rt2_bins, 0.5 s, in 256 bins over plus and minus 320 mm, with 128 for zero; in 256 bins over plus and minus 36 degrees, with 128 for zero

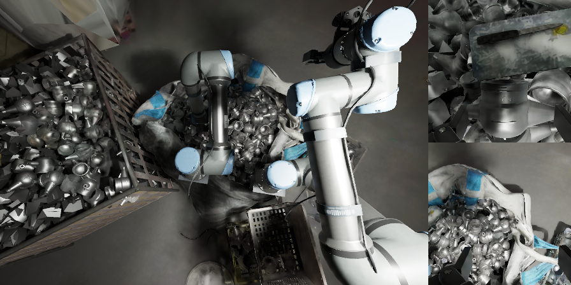R 380 -256 1129, 48 0 -88, 0 -100 0, 87. L 497 221 437, 26 34 -90, 75 -66 -3, 88. Camera -109 -5 1696, 25 12 -96, 16 -98 -8

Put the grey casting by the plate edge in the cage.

0 128 128 128 128 128 128 1 129 132 119 128 128 128 0
